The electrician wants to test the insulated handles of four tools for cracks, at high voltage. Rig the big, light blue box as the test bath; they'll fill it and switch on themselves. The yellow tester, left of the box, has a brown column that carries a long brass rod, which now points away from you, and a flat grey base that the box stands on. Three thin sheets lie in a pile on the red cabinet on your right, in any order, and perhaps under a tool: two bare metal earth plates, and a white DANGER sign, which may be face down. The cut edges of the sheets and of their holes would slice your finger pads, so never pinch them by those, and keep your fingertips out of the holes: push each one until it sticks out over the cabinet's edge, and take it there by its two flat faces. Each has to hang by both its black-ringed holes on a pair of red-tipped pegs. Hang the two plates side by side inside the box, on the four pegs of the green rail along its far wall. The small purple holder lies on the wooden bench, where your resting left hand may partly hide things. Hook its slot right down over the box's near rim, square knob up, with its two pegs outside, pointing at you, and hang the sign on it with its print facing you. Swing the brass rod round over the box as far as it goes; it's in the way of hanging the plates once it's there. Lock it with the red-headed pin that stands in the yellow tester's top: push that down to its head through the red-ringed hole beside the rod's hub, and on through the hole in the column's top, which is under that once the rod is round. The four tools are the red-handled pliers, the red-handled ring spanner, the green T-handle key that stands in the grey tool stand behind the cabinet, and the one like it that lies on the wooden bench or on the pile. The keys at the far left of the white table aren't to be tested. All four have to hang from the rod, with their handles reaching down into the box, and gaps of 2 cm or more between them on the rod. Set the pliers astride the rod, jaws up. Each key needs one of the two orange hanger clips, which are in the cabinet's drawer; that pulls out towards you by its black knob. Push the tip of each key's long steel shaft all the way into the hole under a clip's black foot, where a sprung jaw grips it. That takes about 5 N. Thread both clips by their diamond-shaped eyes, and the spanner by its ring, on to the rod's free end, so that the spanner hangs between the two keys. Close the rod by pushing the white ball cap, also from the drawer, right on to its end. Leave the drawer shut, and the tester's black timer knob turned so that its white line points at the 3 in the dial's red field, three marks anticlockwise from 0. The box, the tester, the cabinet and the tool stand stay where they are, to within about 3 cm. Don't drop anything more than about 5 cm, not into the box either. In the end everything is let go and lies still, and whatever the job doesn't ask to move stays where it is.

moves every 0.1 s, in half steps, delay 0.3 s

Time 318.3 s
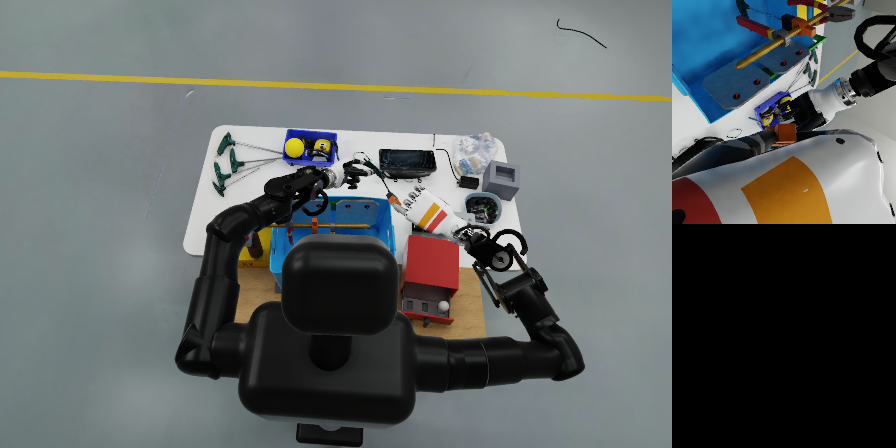C560 R542715388439566544431429511013e618717298 L532737435598501519484553583022e444695361

Re504484498 L466500503
L478500504
L480502505
L480502505
L476502504
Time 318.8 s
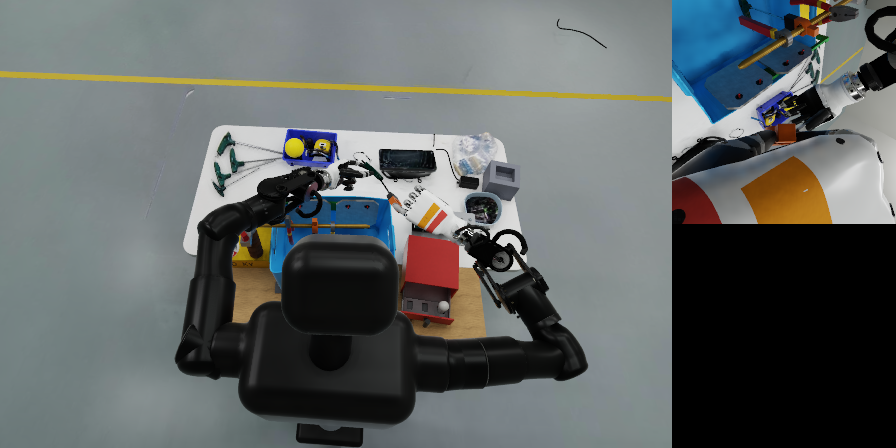C560 R542716388440567544430429511013e618715298 L528737433598500519484554583029e440694361

L478504504
L478504504
L478504504
L481504507
L487504507
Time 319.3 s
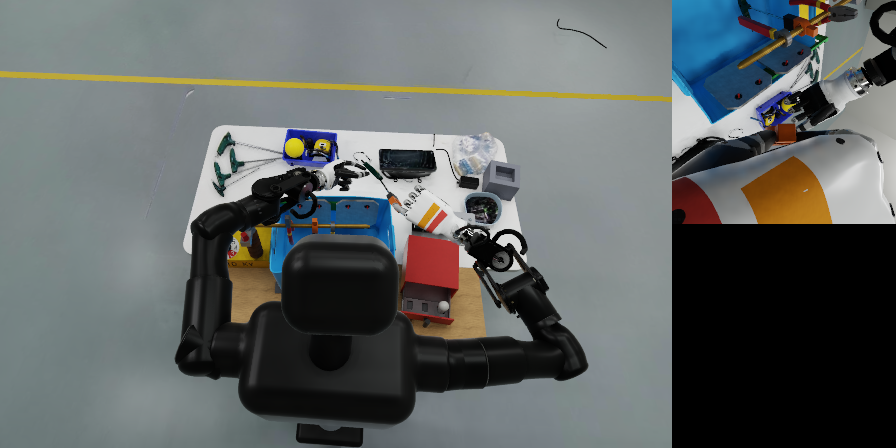C560 R542715388439566544430429511013e618715298 L525737433598500519484554583029e437693361

L492504505
L492504505
L492504505
L492504505
L494502504
L496502502
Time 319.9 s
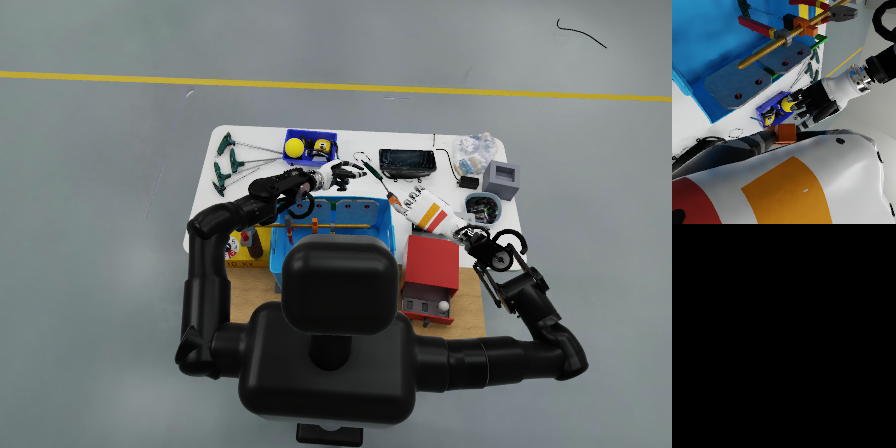C560 R542715388439566544430429511013e618715298 L524737433598500519484554583029e435693361

hold
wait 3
R498498502492506499492 L471500508
R496494504484512501492 L443500516
R494492504482514503492 L424500523
R496494502490508501492 L447498514
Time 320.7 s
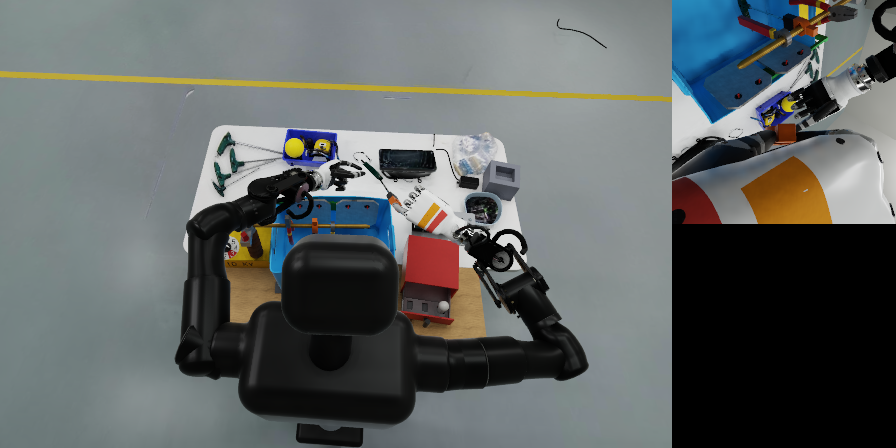C560 R542715388440567543431429513013e618715298 L522737433598501519483553583029e434693361

R496496502490508499492 L447498512
R498496504484512501492 L439500512
R494492504482512503492 L424500519
R496494502488508501492 L447498514
R496494502490508501492 L445498512
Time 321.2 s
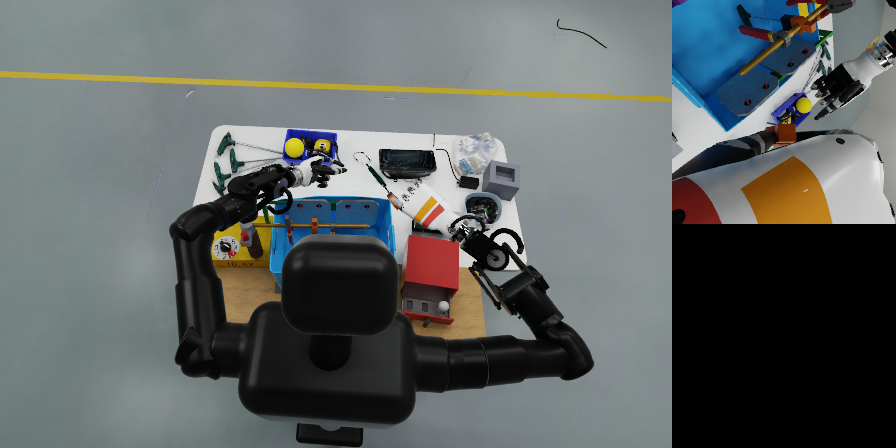C560 R541714389443572540434431530013e619712298 L508737436598501519484553583029e425692359

R496496504484512503492 L435500507
R494492504482512503492 L421500512e457510485
R496494502490508501492 L445498510e471512488
R494492502490508501492 L443504506
R494496504482510501492 L436502499
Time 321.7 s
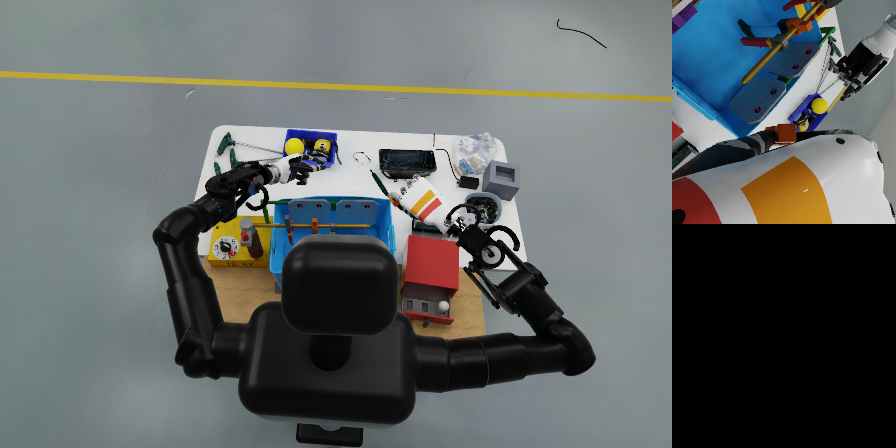C560 R540713390445576535440435547013e619710300 L493737438598501519484553583029e417692356

R492490503482512503492 L421498504
R494490504490508501492 L446500504
R492492501490506501492 L446500500
R494496504484510503492 L436500491
R492492505484512503492 L422502492
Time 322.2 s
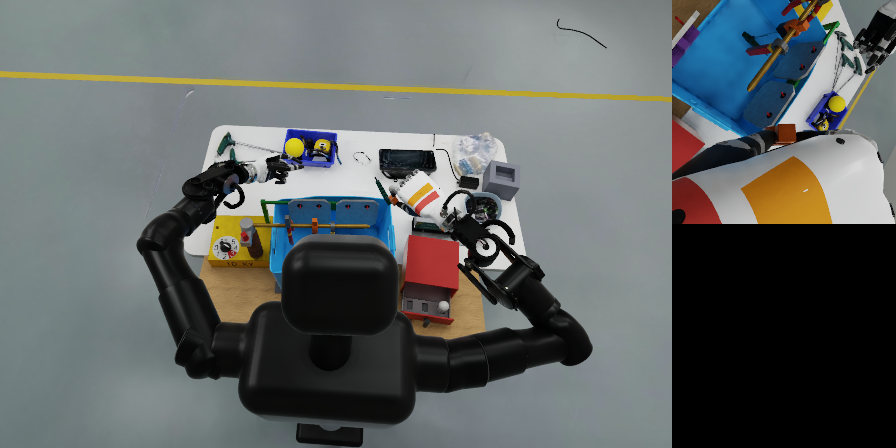C560 R540712391447579529446442561013e618709305 L477737439598501519483553583029e409693353

R492492503490508501492 L446502496
R494492504490506501492 L446500496
R496494504484510503492 L437500489
R493492508482512503492 L421500490
R494494506490506501492 L446500496
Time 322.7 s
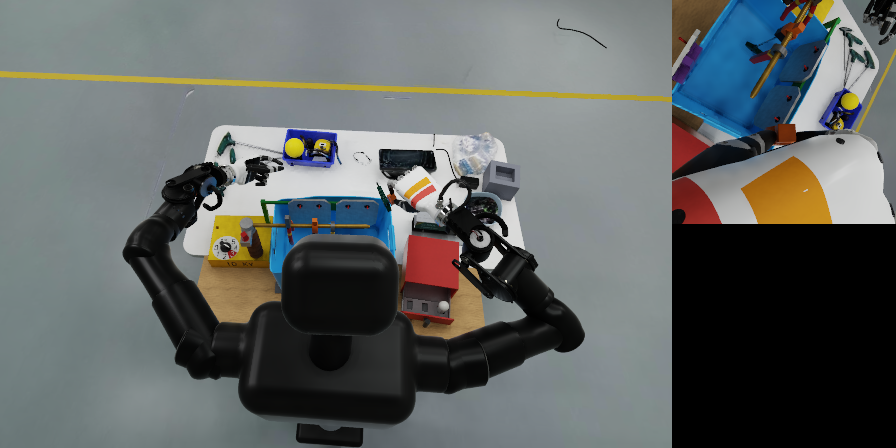C560 R538711392448582524453449572013e616708312 L463737437598501519484553583029e403692349

R494492506490506503492 L446498496
R496496506482510503492 L436498491
R493494508482512503492 L420500492
R496494506490508501492e497464512 L446500496
R496496506490506501492e500458506 L448498496e489514491
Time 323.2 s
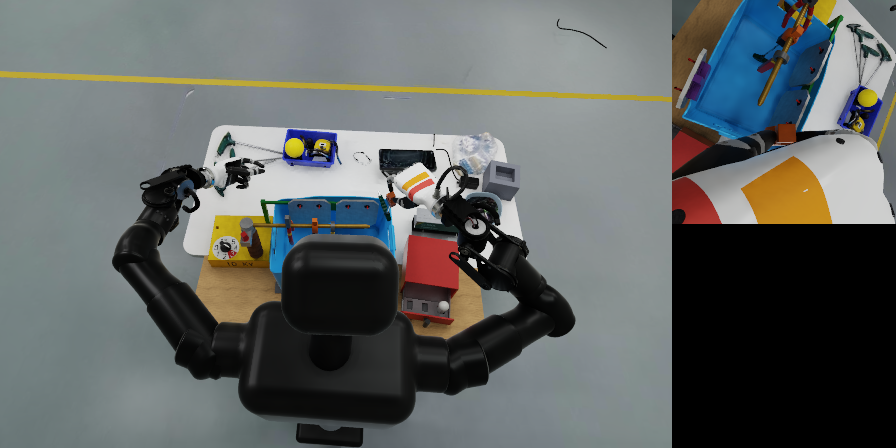C560 R538710393447583516462460583013e613706319 L449737435598500519484553583029e398693345

R501496510484510503492 L438496491e491516491
R499494512482512503492 L421506490
R497496508488506501492e493466510 L446504494
R497494512484508503492 L480502501
R499498514471514506492
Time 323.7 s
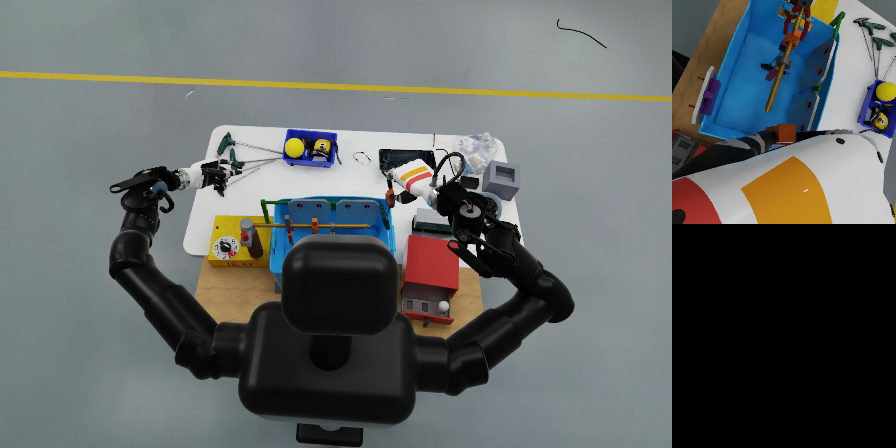C560 R537710395446584508471473592013e611699324 L433736433598500519484553583029e395695342

R503496518474518504492e480404497
R503498518478518502492e476418498
R501524514484516503492
R497550510492514503492
R496570498496510502492
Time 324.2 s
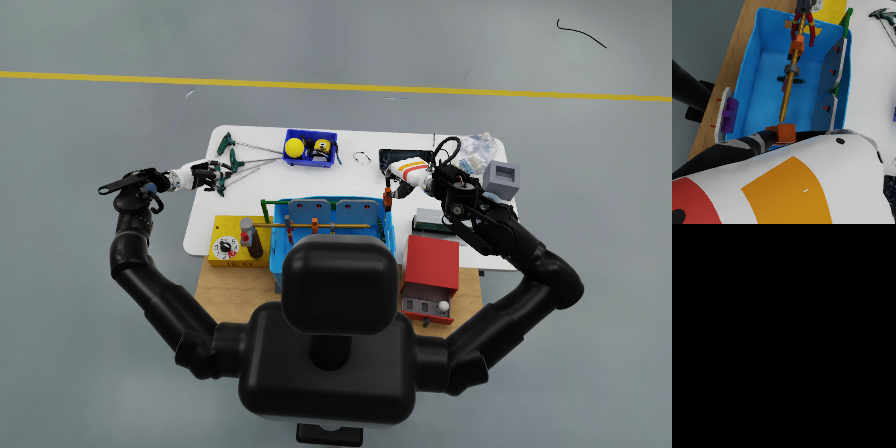C560 R536711397443582495482494598013e608683326 L428737432598501520483553583029e395695342

R496576494500506500492
R498576494502506500492
R496576494502504500492e500502500
R494576496504502498492e496498506
R494566498506500498492
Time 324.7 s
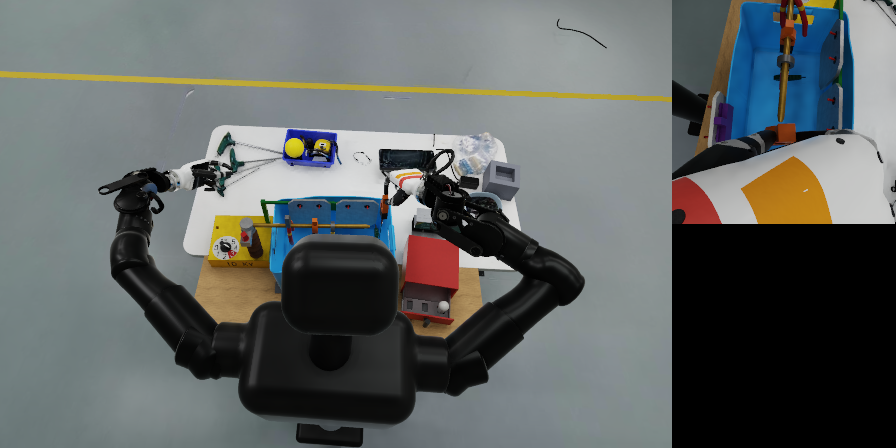C560 R536725399440580499493497600013e606681326 L428737432598501520483553583029e395696342

R492546495
R494542496500500498492
R492538499504500498492e489496511
R492540493502498498492e489492511
R494526498
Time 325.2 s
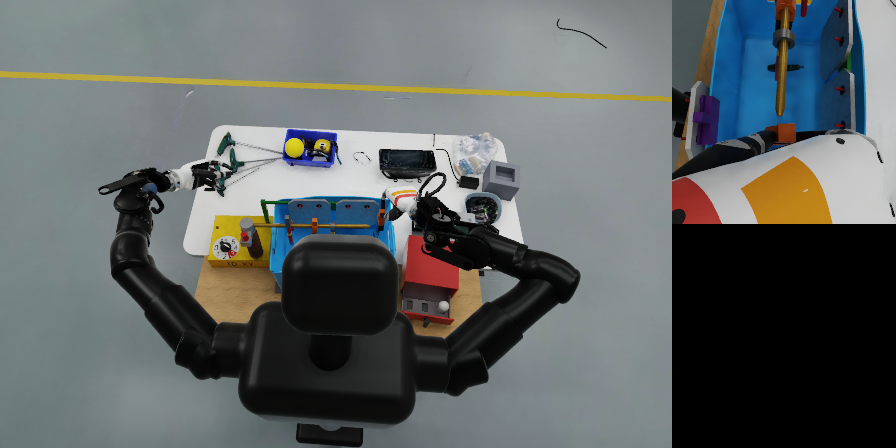C560 R535740399440580503496493600013e606683328 L428737432598501520483553583029e395696342

R492520499504498500492
R494520498
R494520496e489488507
R496516498500498498492e485482509
R494510502
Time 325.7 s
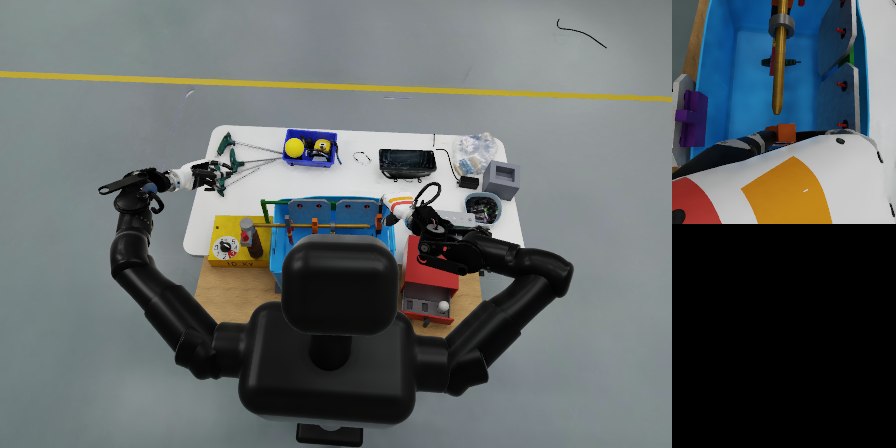C560 R534747399441580506496489599013e604683330 L428737432598501520483553583029e395696342

R494510502
R496510500502498500492
R498508498e492490503
R496506498e492488503
R494498500
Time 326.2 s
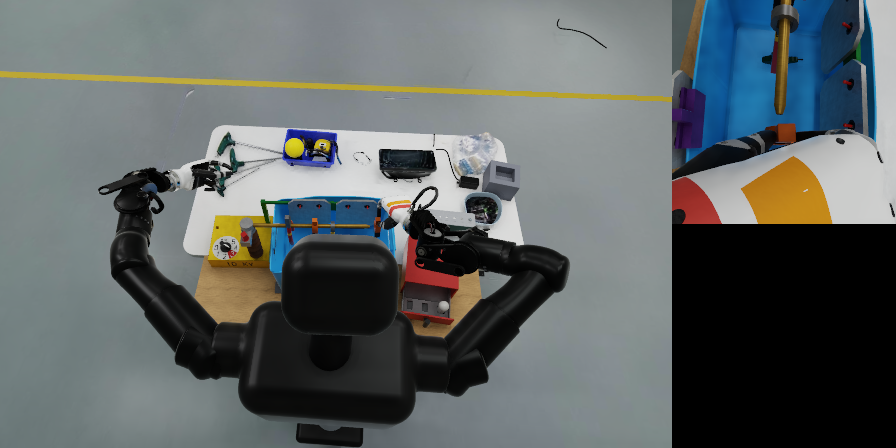C560 R534750398441581507496489599013e603681331 L428737432598501520483553583029e395696342

R496500500
hold
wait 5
R492498501498504504492
R486498503498508506492
R490498501500506504492
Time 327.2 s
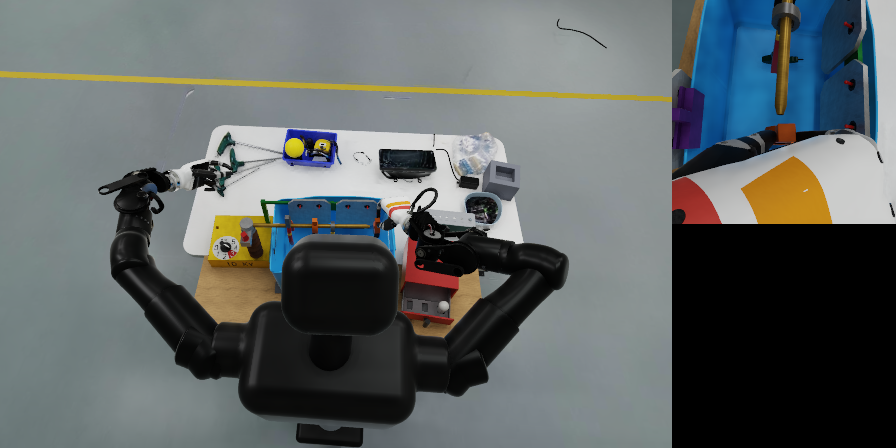C560 R534751398441581506495488599013e601680332 L428737432598501520483553583029e395696342

R490500499e481480509
R486500499e477472510
R488494501
R488496501
R488498501
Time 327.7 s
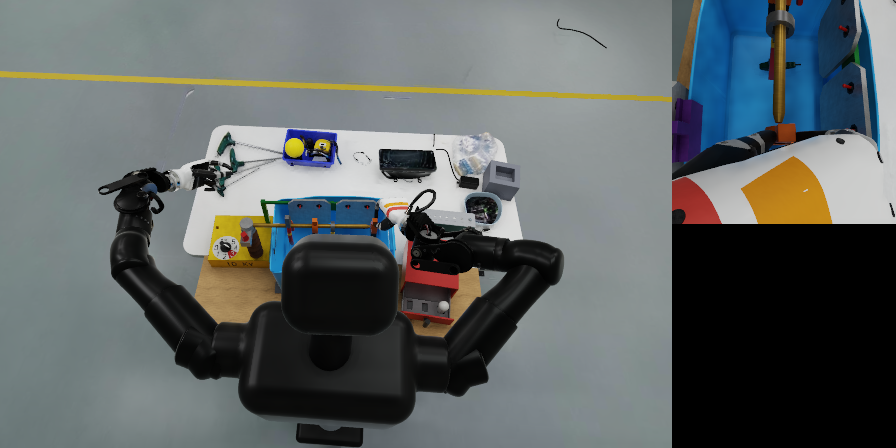C560 R531752398439579508500490599013e599679334 L428737432598501520483553583030e395696342

R490498501e477476506
R496498502e482476503
R498496500
hold
hold
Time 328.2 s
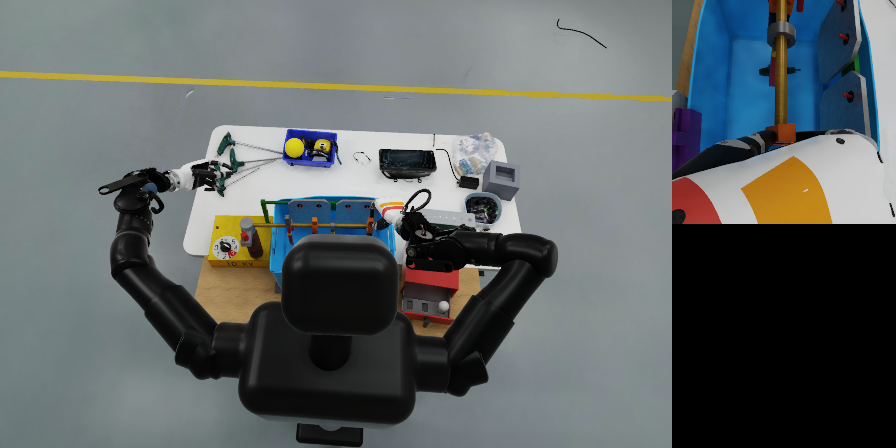C560 R529751399439579508499490599013e595676336 L428737432598501520483553583030e395696342

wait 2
R492500501
R482500501
R466498502500500502492
R460500501
R472500500e463478513
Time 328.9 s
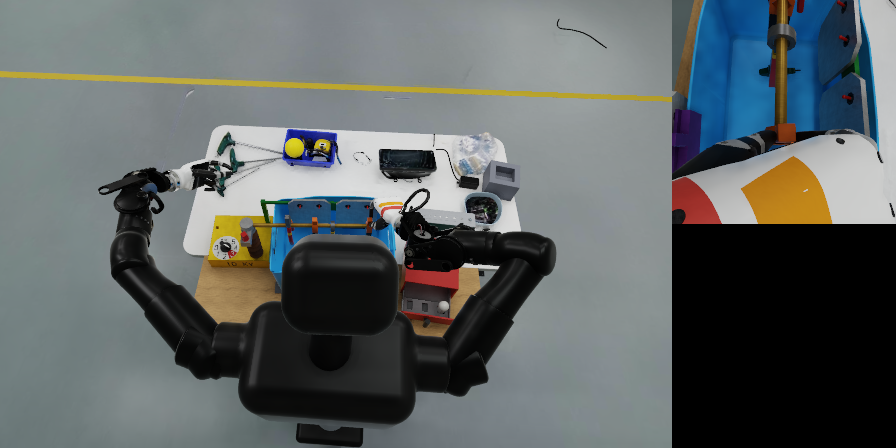C560 R527751399439579508499489599013e593674336 L428737432598501520483553583030e395696342

R476500500e463474509
R476498500
R476500500500496500492
R480500501
R482500501e470482504
